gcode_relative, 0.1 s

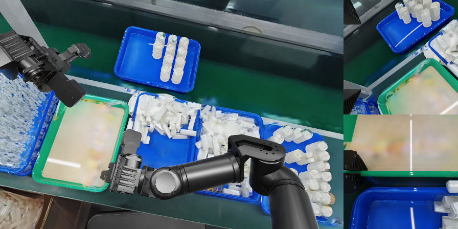R 259 137 27, 8 38 -92, -20 -90 -39, 4. L 547 216 244, 50 -15 -85, -52 73 -44, 108. Camera 163 16 907, 34 -11 -93, -4 -99 10

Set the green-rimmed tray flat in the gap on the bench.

T1 G91 G1 X-0.6 Y-0.2 Z-2.0 A0.0 B0.0 C0.0 S0.0
